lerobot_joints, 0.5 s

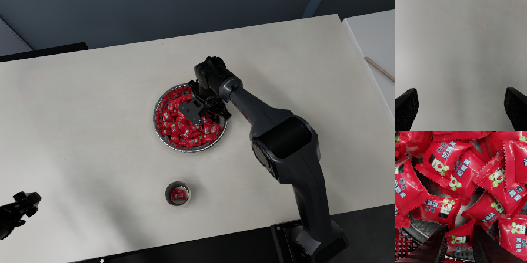R joints 21 134 -103 2 65 -105, 422 -127 18, -1 -1 -100, 83 55 -2, 24. L joints 24 54 -43 -1 60 -7, 202 367 160, 42 4 -91, 40 -90 14, 84. Camera 115 -43 760, 31 -5 -95, -18 -98 -1
{"right_j1.pos": 20.9, "right_j2.pos": 133.6, "right_j3.pos": -103.0, "right_j4.pos": 2.2, "right_j5.pos": 65.3, "right_j6.pos": -105.5, "right_grip.pos": 24, "left_j1.pos": 23.9, "left_j2.pos": 53.8, "left_j3.pos": -43.3, "left_j4.pos": -1.5, "left_j5.pos": 60.0, "left_j6.pos": -7.3, "left_grip.pos": 84}

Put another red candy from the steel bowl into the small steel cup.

{"right_j1.pos": 21.0, "right_j2.pos": 124.5, "right_j3.pos": -99.6, "right_j4.pos": 2.1, "right_j5.pos": 65.4, "right_j6.pos": -104.5, "right_grip.pos": 20, "left_j1.pos": 23.9, "left_j2.pos": 53.8, "left_j3.pos": -43.3, "left_j4.pos": -1.5, "left_j5.pos": 60.0, "left_j6.pos": -7.3, "left_grip.pos": 84}
